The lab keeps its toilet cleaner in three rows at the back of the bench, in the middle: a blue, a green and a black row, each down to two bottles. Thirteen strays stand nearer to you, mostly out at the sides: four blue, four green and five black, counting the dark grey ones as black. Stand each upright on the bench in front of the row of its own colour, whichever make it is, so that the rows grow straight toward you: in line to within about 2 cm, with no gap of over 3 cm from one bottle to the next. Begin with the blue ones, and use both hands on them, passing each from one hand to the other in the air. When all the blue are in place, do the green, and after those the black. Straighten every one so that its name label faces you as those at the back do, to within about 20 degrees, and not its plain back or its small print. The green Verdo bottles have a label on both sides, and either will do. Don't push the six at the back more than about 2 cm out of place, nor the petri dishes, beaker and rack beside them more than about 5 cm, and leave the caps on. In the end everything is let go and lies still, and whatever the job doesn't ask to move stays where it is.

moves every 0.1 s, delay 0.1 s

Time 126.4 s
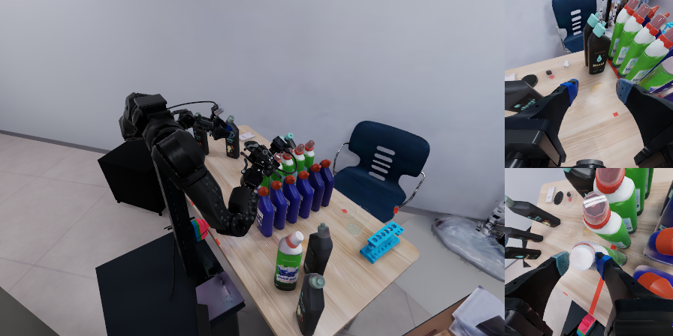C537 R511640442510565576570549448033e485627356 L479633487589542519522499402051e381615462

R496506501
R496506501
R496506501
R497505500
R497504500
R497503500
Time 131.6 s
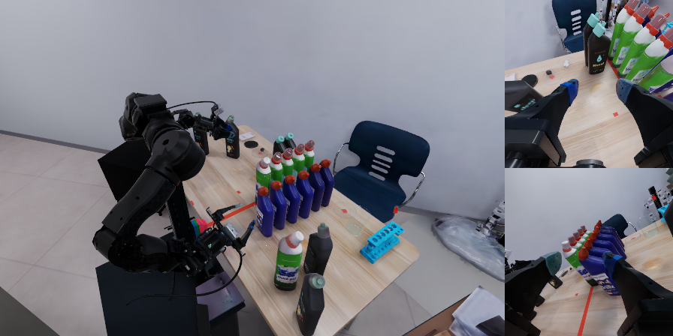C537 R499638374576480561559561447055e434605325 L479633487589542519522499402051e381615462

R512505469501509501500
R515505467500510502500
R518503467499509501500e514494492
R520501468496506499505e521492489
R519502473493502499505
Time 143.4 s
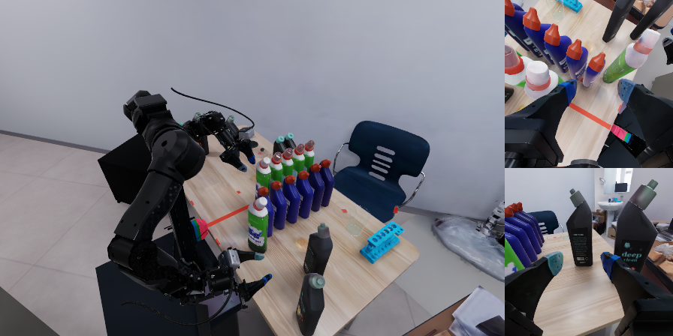C537 R513657343596499528528504404051e441608323 L498633419560566455450487414055e426626465

R514510483497502501500 L505500476499506499500
R507503493 L501500477500504495500
R503500499 L499500473501504492500
R502499499 L494501465500505493500
R502499499 L496499473499504495500
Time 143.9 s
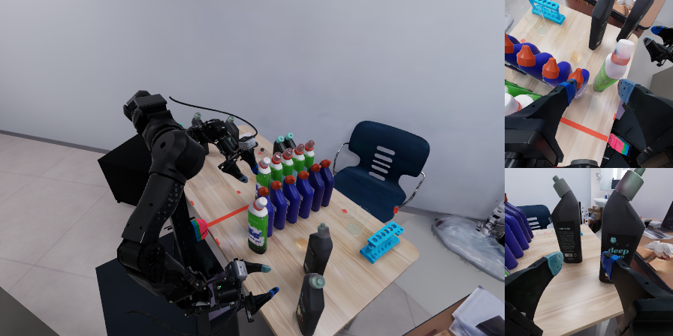C537 R516660338596501527527501404051e444610323 L499633405561561450442492419055e430627460

R502499500 L497500479499502495500
L499501483500501495500
L497503484500501496500
L499501487500501497500
L499501490500501498500
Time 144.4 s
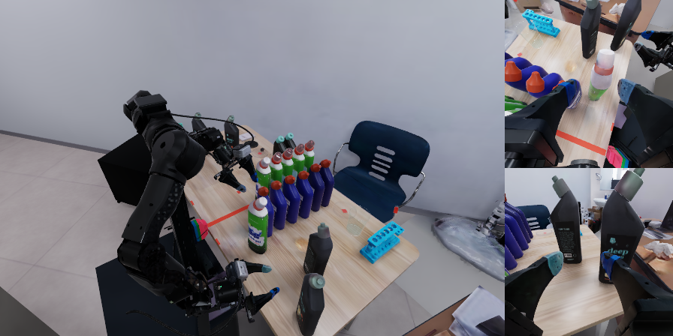C537 R516659338596501526526501404051e444610323 L499633397564557449439497420055e430629457

L500500491
L499502492500500498500
L499502491500500497500
L499504490
L498506491
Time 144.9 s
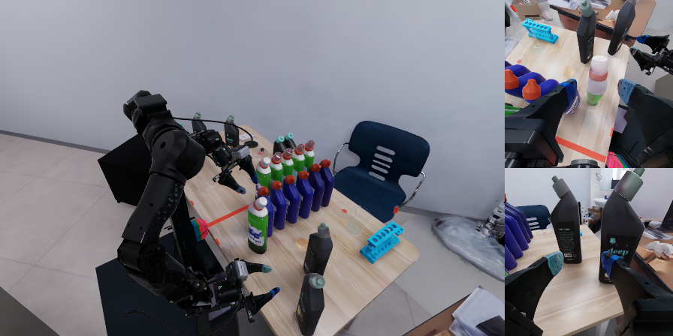C537 R516660338596501526526501404051e444610323 L499632395565553446438497422055e431630456

L500500500500500500500
L500500500500500500500
L500499504
L501500505
L501500504
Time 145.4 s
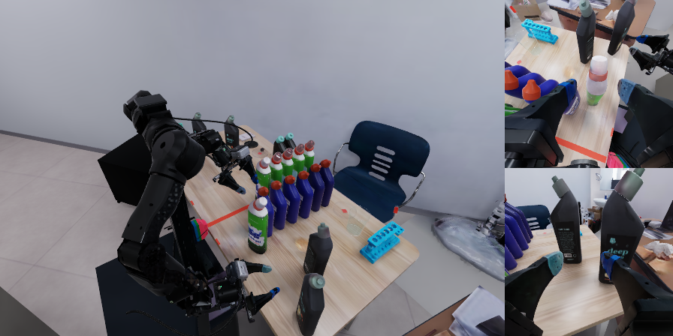C537 R516660338596501526526501404051e444610323 L499632396566553447438498421055e430630456

hold
hold
L500502499499502496500
L501505497497505492500
L500510495496501488500
L500514494495496485500
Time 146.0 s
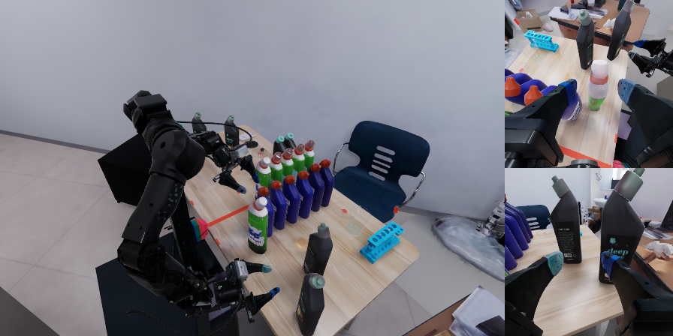C537 R516660338596501526526501404051e444610323 L501632395571542444437504423055e426631456

L497514491494494486500
L498514494494492488500
L502512493495492491500
L505512492497494494500
L515509488498497497500
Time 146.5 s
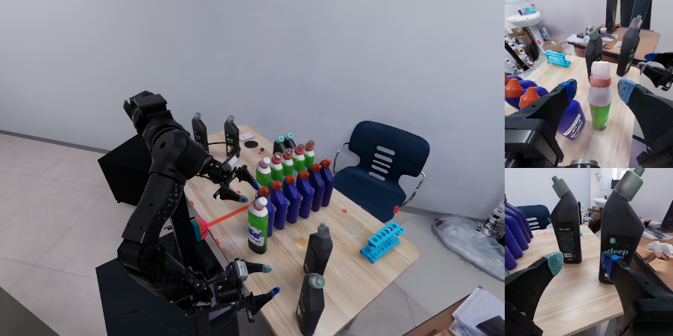C537 R516660338596501526526501404051e444610323 L502637392584521450447509415055e418634451

L520508486e512506478
L520506487e514504480
L513503494
L505502497501500500460
L502500500501500499460
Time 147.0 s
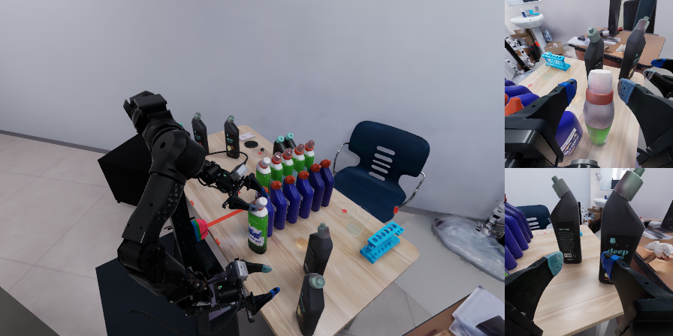C537 R516660338596501526526501404051e444610323 L508640387584521451448509415043e422635445

L501499500500500499460
L501499500500500499466
L500500500500500499467
L500500500500500499467
L500484500
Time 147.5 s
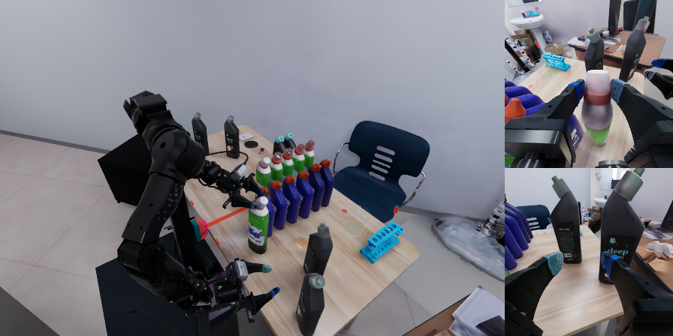C537 R516660338596501526526501404051e444610323 L508639387584520450448509415034e422635445

L500469500
L501471500
L504473498497500494490
L503482498497500495490
L502486499497500496490
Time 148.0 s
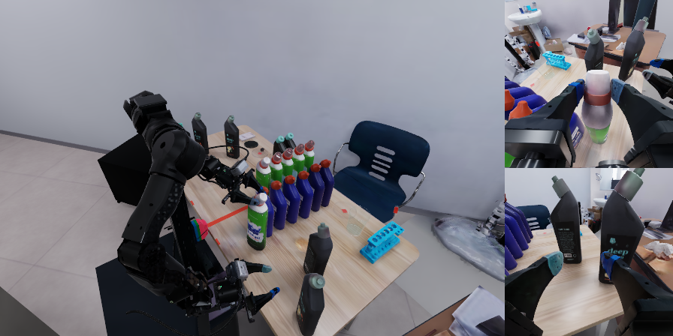C537 R516660338596501526526501404051e444610323 L508636387583525451447509415033e423635445

L502486499497500496490
L502486499497500496490
L502488499498500497490
L502492499
L501495500
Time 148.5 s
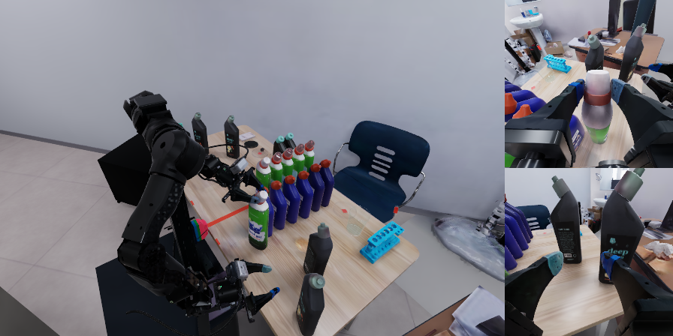C537 R516660338596501526526501404051e444610323 L508633387584522450448509415033e424635445

L500498500
hold
hold
hold
L497493503500501500490
L494485506500503500490
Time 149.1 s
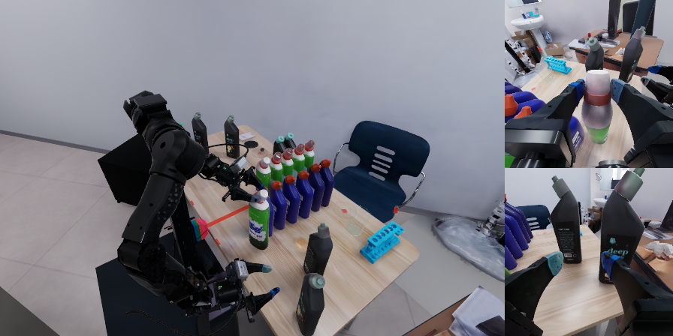C537 R516660338596501526526501404051e444610323 L508632387584522450448509415033e423635447

L487488517500506499490
L481496527500508499490
L483503526501506500490
L485504528501506500490
L483498528499508499490
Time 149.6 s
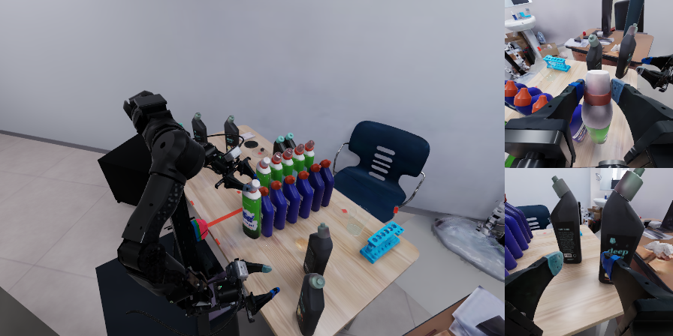C537 R516660338596501526526501404051e444610323 L501629397578521441438509422033e417631457

L483501532500507500490
L490503536501505500490
L493501536500505500490
L497501538500503500490
L502504540500501501490
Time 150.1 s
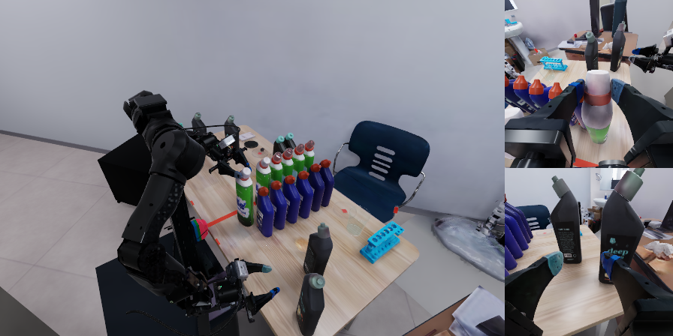C537 R516660338596501526526501404051e444610323 L495629414571521433430510429033e409624469

L506505540499501501490
L508504536
L510507531
L510508525
L508508519e507491509
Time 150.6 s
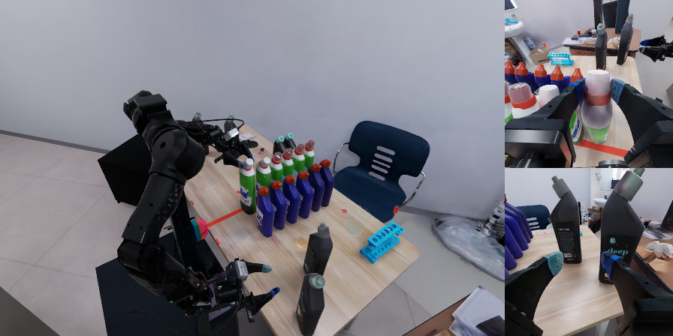C537 R516660338596501526526501404051e444610323 L498633428570521432429510430033e409619473

L505509512e505491508
L502511506
L500513504
L500510503
L499508502e503495504
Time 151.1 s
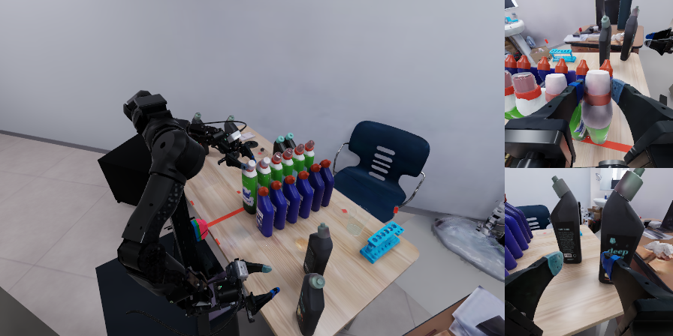C537 R516660338596501526526501404051e444610323 L499637431570521432429511430033e410618475

L500509502e504494506
L500509504
L502508506
L501506505
L501506505
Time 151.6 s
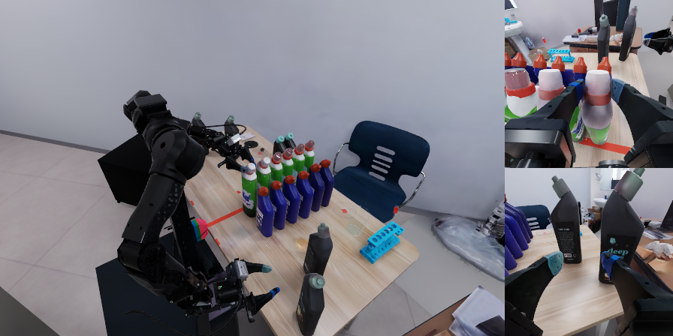C537 R516660338596501526526501404051e444610323 L499639430570519431429510431033e411617476

L500506505
L500506505
L500506505
L500506505
L499506504
L499505502
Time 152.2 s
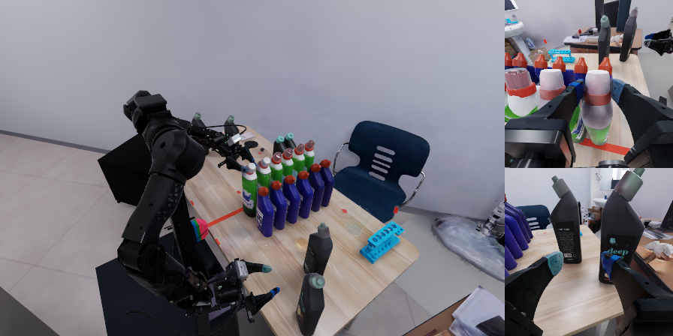C537 R516659338596501526526501404051e444610323 L499639430570519431429509430033e411617476

L499504502
L499504501
L499504500
L499503500
L500502501
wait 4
L500501500501501500519
L500501500501501500519
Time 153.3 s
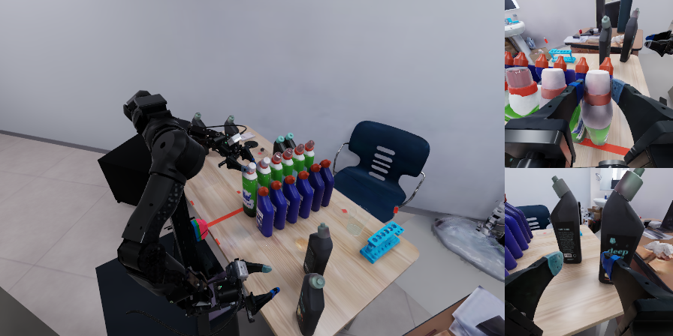C537 R516660338596501526526501404051e444610323 L499639431570518431429509430035e411617476

L500501501501500500516
L499498498
L499498498
L499499498
hold
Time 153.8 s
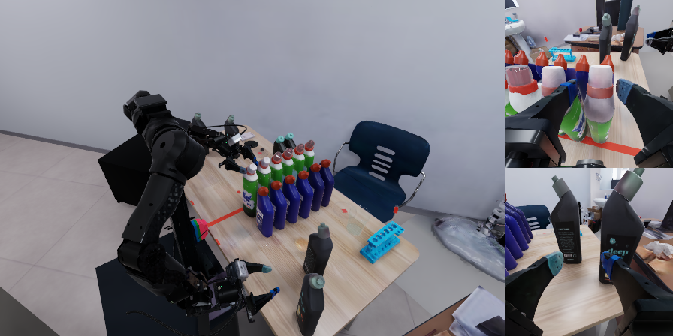C537 R516659338596501526526501404051e445610323 L499640431570520432429509430051e410616476

R504504489 L491497508
R509509477 L482495517
R512512468498501500521 L479494519501500501500
R513513466498501500521 L481491515501501501500
R509510478499501500513 L488492507e492483509
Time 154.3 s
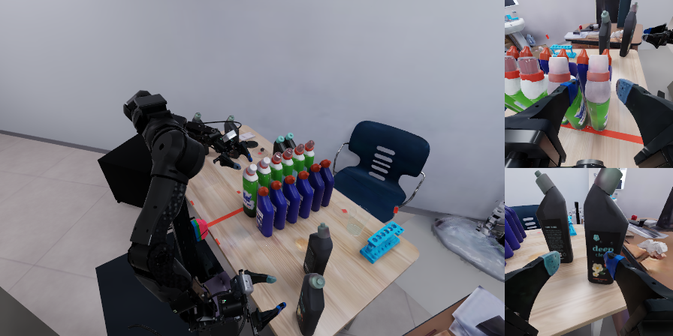C537 R520663328597500526526502403070e449614325 L492638437569522431428510431051e406612479

R512508485499501500524 L492487496505502503500e497482510
R515508490500500500522 L493481486510505506500
R511505492499500500513 L497474475511506503500
R504502497 L501479469511505502500
L501483472508504501500
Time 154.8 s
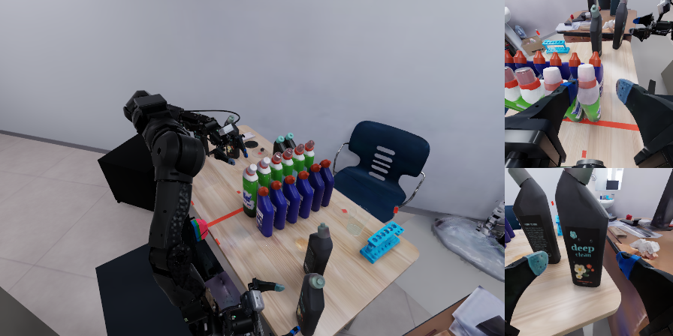C537 R525665323597500525525500403093e456618328 L490631430563537432424514436051e407606482

R498502501 L503486469507504501505
R499502500 L506491467508503502505
R499501500 L507490462507504501500
R499501500 L507491463508504502500
L506492463510505503500
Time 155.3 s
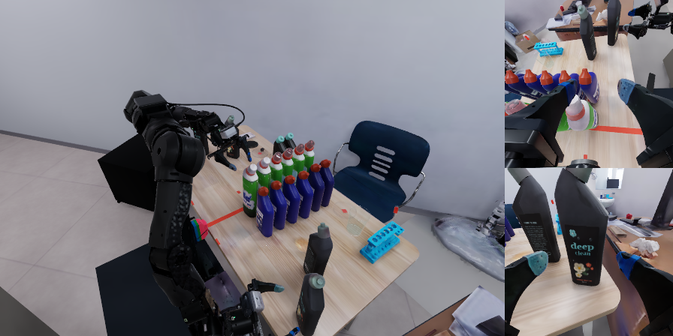C537 R525666323597500525525500403093e456618328 L493627415558549435420519443055e421609480

L506491465510505503500
L505493470510503503500
L504495477509502503500e535504481
L503497482508501503500e528505481
Re495502502 L504496485505500502500
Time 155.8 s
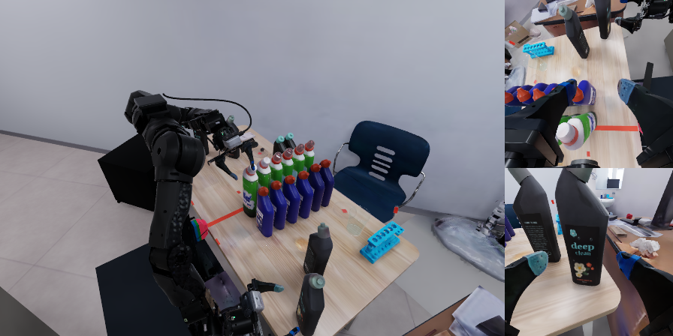C537 R525666323596500526526500404093e455619328 L495624400551564442416523451055e440609473

Re495502502 L503498492
R501498497 L504500495503499501500
L504503495504499502500
L504501492503500501500e510504488
L504501494503499501500e508505488
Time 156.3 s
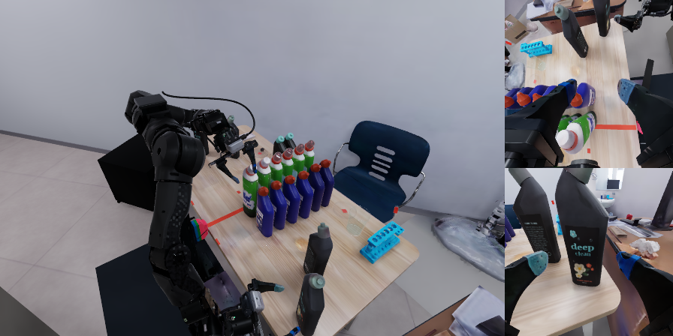C537 R525665323597500525525500403093e455619328 L496624397550568446415524453055e446610469

L503501493502499501500
L503501493502499501500
L503502496
L502501498
hold
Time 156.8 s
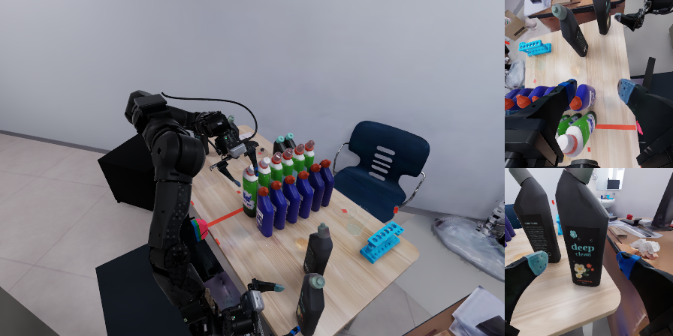C537 R525665323597500525525500403093e455619328 L497624394549570448416524452055e449610465

hold
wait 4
R513501503501498500500
R526502506501496501500
R535500509
R532498508
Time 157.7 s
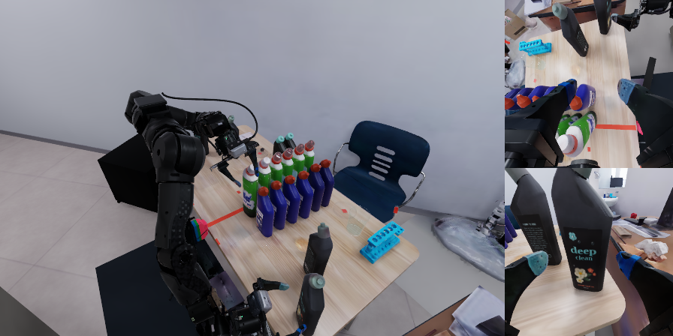C537 R533666325596501528528502404093e459621330 L497624394550570448416524452055e449610465

R526499507
R517500504
R508499501499500499460
R502500500499500500460
R501500499500500500460
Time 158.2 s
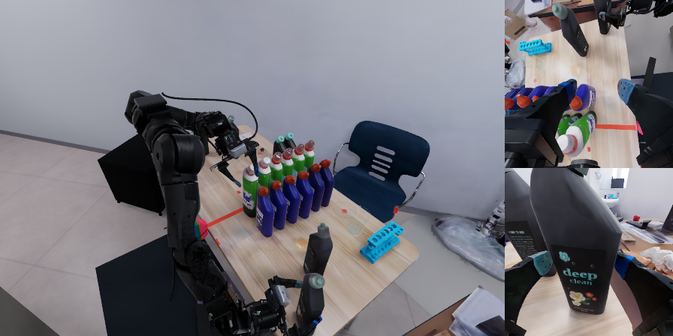C537 R540666327596500528528501404075e465622332 L497624394550570448416524452055e449610465

R501500500500500500460
R501500500500500500460
R500500501500500500460
R500485500
R500470500
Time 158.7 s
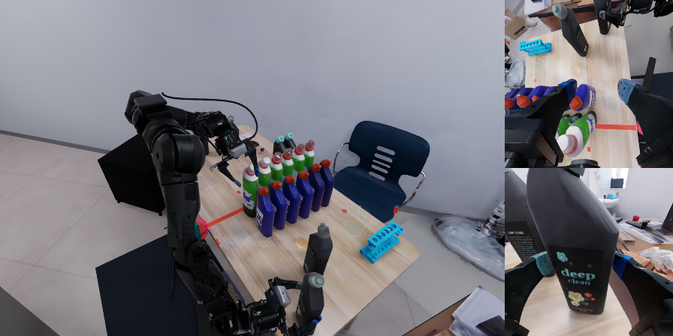C537 R540666327596502527527502404075e464621331 L497624394550570448416524452055e449610465

R500473501
R504478499501500495490
R506486499501501495490
R505488497501501495490
R506487497502501495490
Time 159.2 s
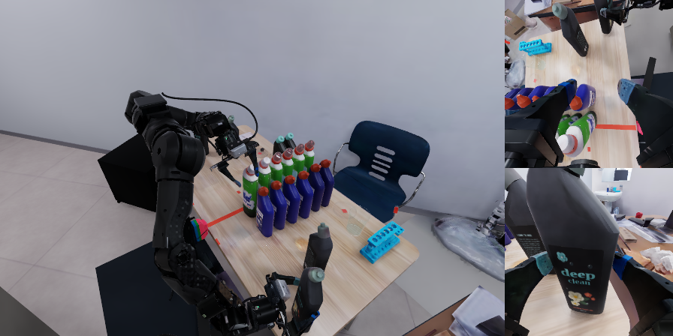C537 R538662328595506530530501405075e459616326 L497624394550570448416524452055e449610465

R506488497502501495490
R505490497501501496490
R503494499
R501497499
hold
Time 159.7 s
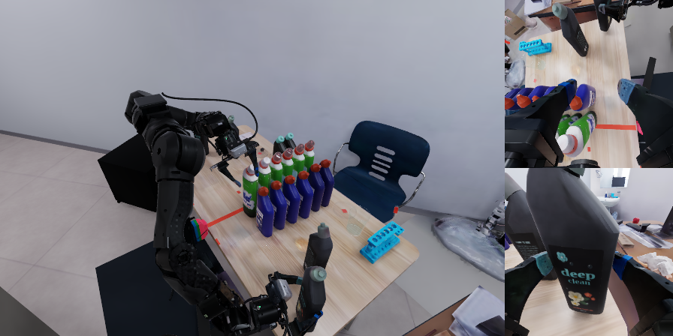C537 R539660327596502529529501404075e459615325 L497624394550570448416524452055e449610465

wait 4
R497494505
R495487509
R488491521
R482499530500500500490
R479505533
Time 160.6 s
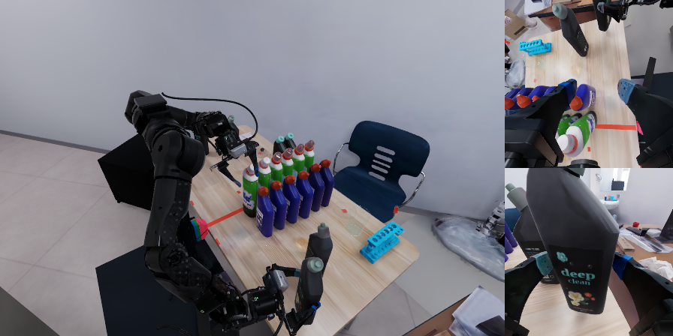C537 R536655334596500528528500404075e454613323 L497624394550570448416524452055e449610465

R478506533
R479505534
R477505537
R484505526
R484503525500500502490
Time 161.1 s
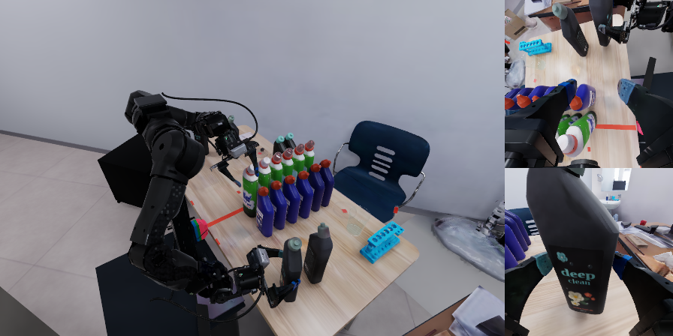C537 R527657348596501528528502404075e446613325 L497624394550570448416524452055e449610465

R483503529
R477503538501500501490
R484504528
R485502526
R483500530499500500490
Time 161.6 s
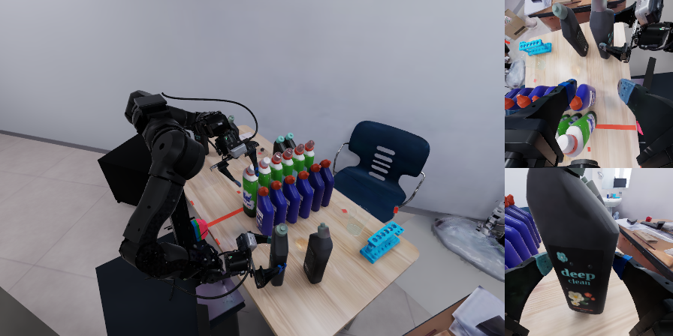C537 R521658358597502524524500403075e440615328 L497624394550570448416524452055e449610465

R479500541501500500490
R485500530
R487499528
R485498532500500499490
R482498539e485510520
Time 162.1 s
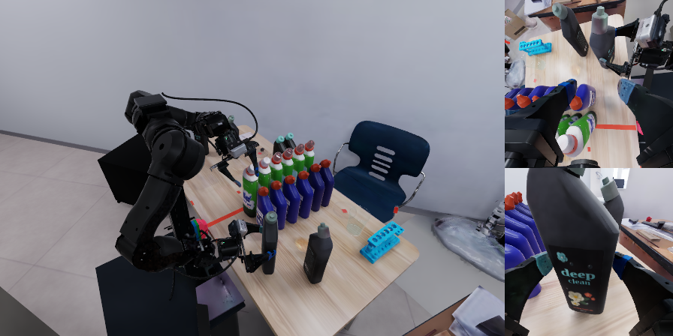C537 R513658370598502521521500402075e436618333 L497624394550570448416524452055e449610465

R487498531
R491497523500500499490
R492497522
R491497525
R492497522
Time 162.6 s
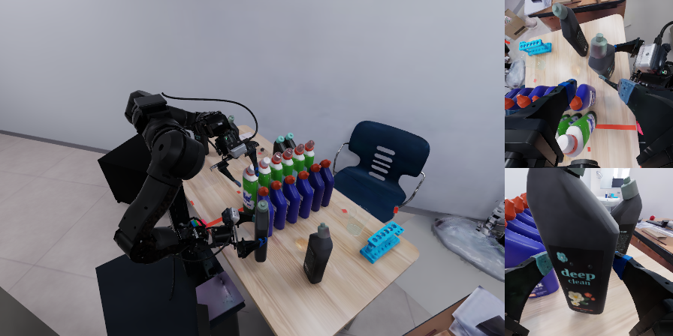C537 R509658380598502521521500402075e432620338 L497624394550570448416524452055e449610465

R493497518
R494497516501499499490e493503511
R495497516e492503512
R495497515
R496498513
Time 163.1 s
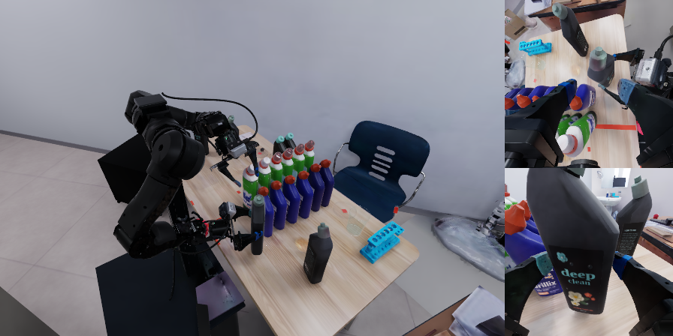C537 R506658385598502520520502402075e430621342 L497624394550570448416524452055e449610465

R496498513
R496498511
R497498509
R497498508
R497498508
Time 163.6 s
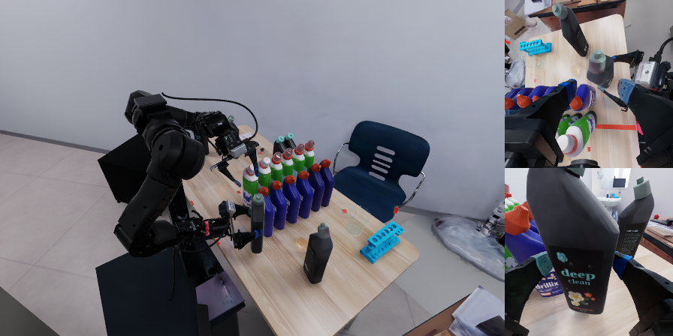C537 R506658386598502520520502402075e429622343 L497624394550570448416524452055e449610465

R497498508
R498499506
R499499504
R500499503
hold
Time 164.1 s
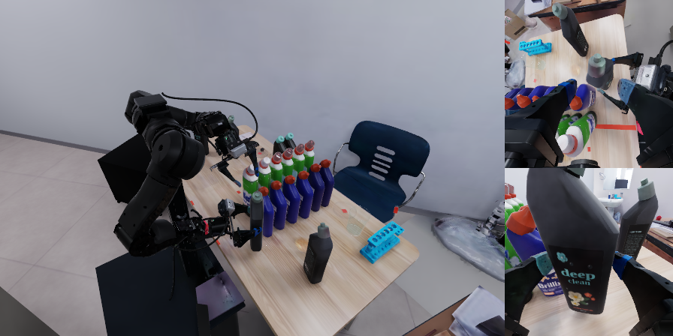C537 R506657388598501522522501402075e429622343 L497624394550570448416524452055e450610464

hold
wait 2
L506509495501500501500
L510516491502500502500
L510517491
L507514491
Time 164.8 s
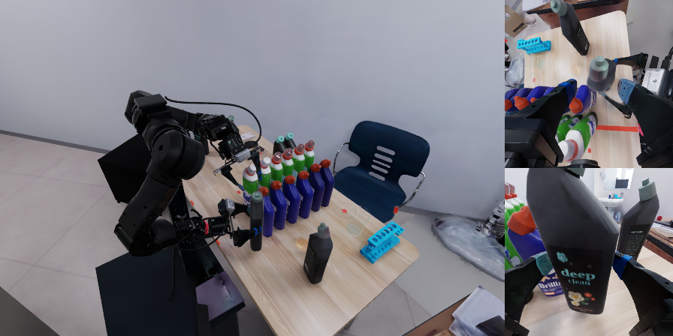C537 R506657388598501522522501402075e429622343 L501629392549572451416524452055e451611462

L506512492
L504511492
L504509494e499511489
L503507494e498512489
L503506494
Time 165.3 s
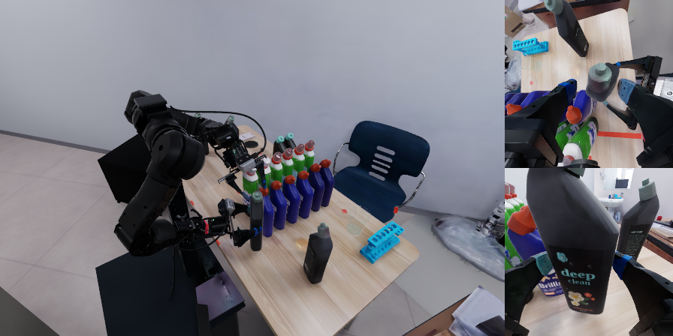C537 R506657388598501522522501402075e429622343 L503633389549572450415524453055e452613459

L503506496
L503506496
L502505496
L500503497500501501460
L499501498500501501460e498505495
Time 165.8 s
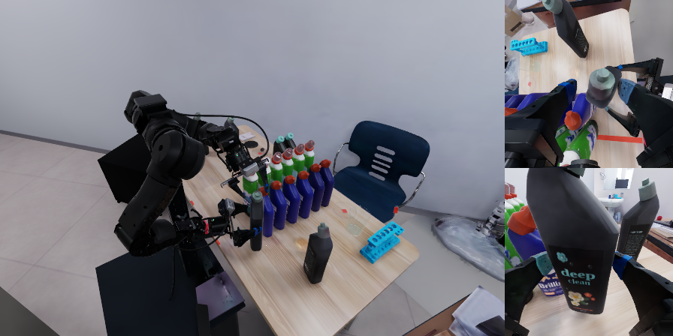C537 R506657388598501522522501402075e429622343 L505635388549572451416524452042e452615456

L499500498500501500460e498505496
L501500500499499500468
L501500500499499500469
L501500500500500500468
hold
hold
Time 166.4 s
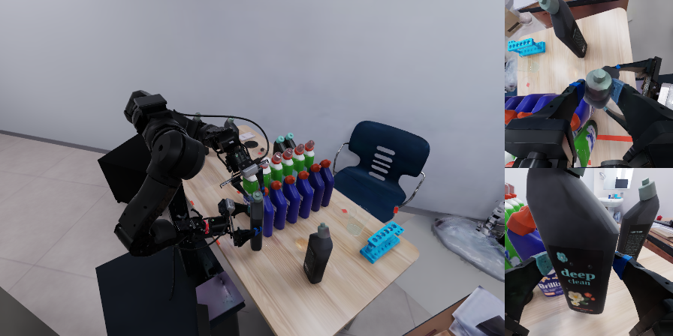C537 R506657388598501522522501402075e429622343 L504636387547573450415524453032e451616455

hold
hold
R499500500499500500519
R499500500499500500519
R500500500500500500516
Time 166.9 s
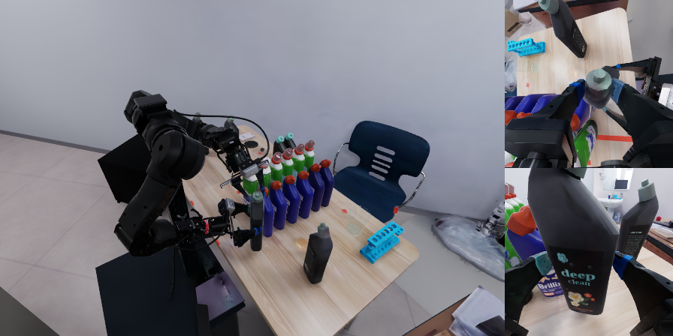C537 R506654389597495523523500403090e429622343 L505638389547574452415523452032e451616455

R500512496500502506500 L499494497
R499509497500501504500 L499493495497501498490
R499506498 L500495497
R499504498 L501497499
R488502496 L501498500
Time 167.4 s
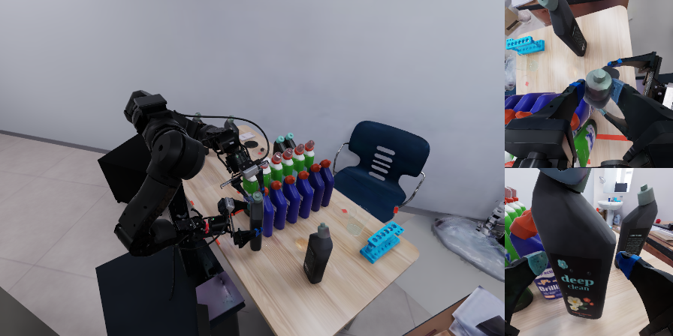C537 R505656388598499522522501402092e428621343 L504636388547573451415523453032e451617455

R476501494
R467502492
R465503490499500501500
R474503482495501500500
R484503475493501499500
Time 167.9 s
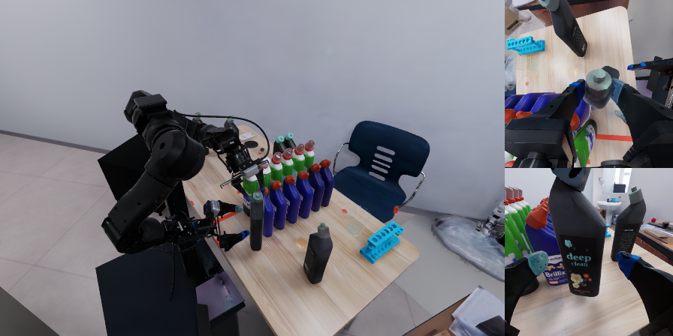C537 R493656384598499521521499402092e423616342 L504636388547573451415523452032e451617455

R490502468491502498500
R492502462489502497500
R492501465490502498500 Le498504497
R493501465490502498500 L493500510e490507505
R492501463490502497500 L485502519
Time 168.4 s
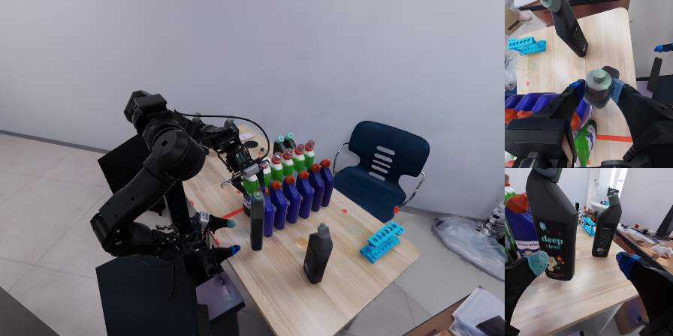C537 R489656366598497517516482403092e421610338 L503635390548572450416524452032e448617458

R494501468491501497500 L484504520501499500490
R497501483495501499500 L483505525
R499500494 L479501526
L477501530
L485502520
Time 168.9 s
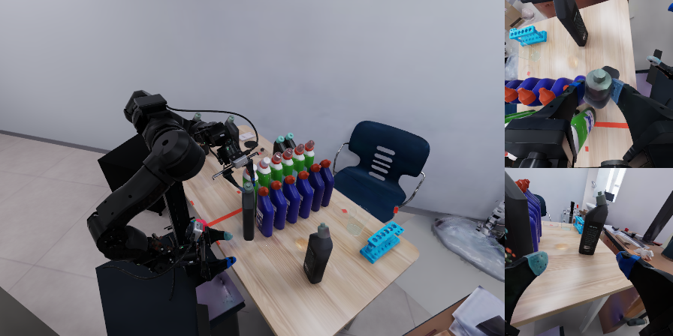C537 R487656360599497516515476404092e421609337 L495636402549573452416524451032e439618466

L486501520
L483500524
L479503533e462498518
L487504522e474500509
L489502521500498500490
